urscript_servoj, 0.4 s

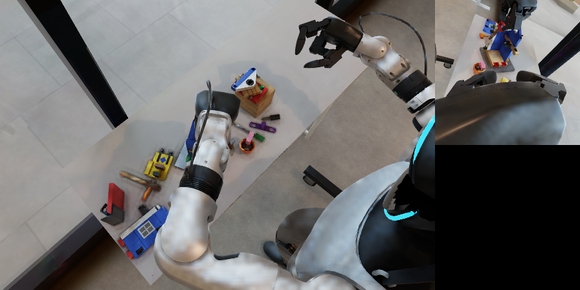R joints 2 -62 -14 7 27 -10 21, 294 -260 221, 24 89 -40, 90 -5 43, 28, tips -20 69 129, -21 103 123, -51 43 53. L joints -87 37 -85 4 1 12 -13, 316 -21 171, -12 1 -99, 38 -92 -6, 25, tips 20 65 126, 16 92 124, 47 33 51. Camera 134 191 719, 28 -30 -91, -73 -68 0
servoj([0.0407, -1.0850, -0.2359, 0.1166, 0.4670, -0.1765, 0.3585]) # right
rq_move(184) # right
set_thumb([-0.020, 0.069, 0.129]) # right
set_index([-0.021, 0.103, 0.123]) # right
set_middle([-0.051, 0.043, 0.053]) # right
servoj([-1.5173, 0.6521, -1.4869, 0.0704, 0.0246, 0.2069, -0.2277]) # left
rq_move(190) # left
set_thumb([0.020, 0.065, 0.126]) # left
set_index([0.016, 0.092, 0.124]) # left
set_middle([0.047, 0.033, 0.051]) # left

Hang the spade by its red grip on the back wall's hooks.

rq_move(168) # right
set_thumb([-0.020, 0.070, 0.129]) # right
set_index([-0.021, 0.102, 0.123]) # right
servoj([-1.4750, 0.5419, -1.6495, -0.0270, 0.3225, 0.5287, -0.0633]) # left
rq_move(246) # left
set_index([0.016, 0.093, 0.124]) # left
